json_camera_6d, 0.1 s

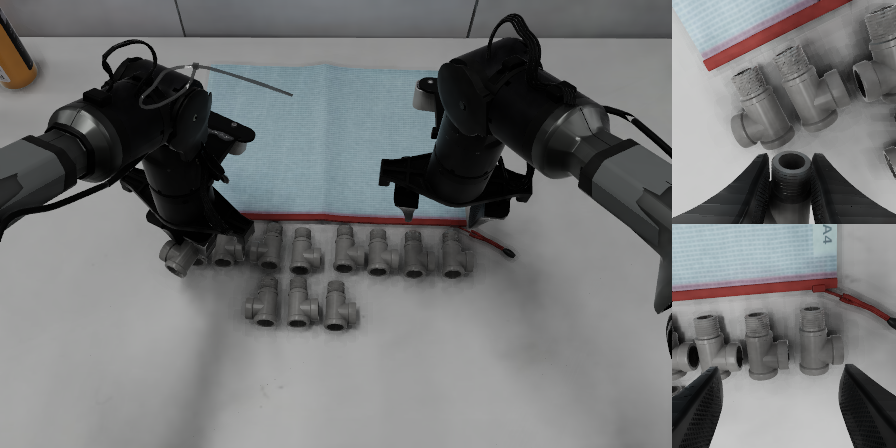R 113 -13 689, -3 43 90, 99 13 -3, 61. L -152 17 708, -5 53 85, 89 40 -20, 22. Camera 703, 0 -46 -89
{"right": {"position": [0.113, -0.013, 0.689], "rotation": [0.128, -0.895, 0.428, 0.991, 0.128, -0.028], "gripper": 0.061}, "left": {"position": [-0.152, 0.017, 0.708], "rotation": [0.446, -0.747, 0.492, 0.893, 0.403, -0.199], "gripper": 0.022}}

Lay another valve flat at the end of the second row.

{"right": {"position": [0.117, -0.016, 0.687], "rotation": [0.141, -0.893, 0.427, 0.990, 0.137, -0.041], "gripper": 0.060}, "left": {"position": [-0.130, 0.041, 0.692], "rotation": [0.019, -0.832, 0.555, 1.000, 0.019, -0.004], "gripper": 0.000}}
